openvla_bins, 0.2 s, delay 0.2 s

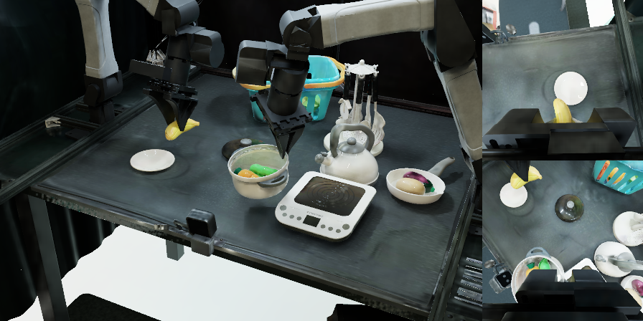R 81 -15 1112, -13 61 78, 90 -25 35, 2. L -144 -81 1318, -22 97 14, -83 -26 49, 27. Camera 656, -1 -87 -49

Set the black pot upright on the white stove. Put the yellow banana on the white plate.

152 128 129 127 129 126 0 115 135 120 128 128 129 0
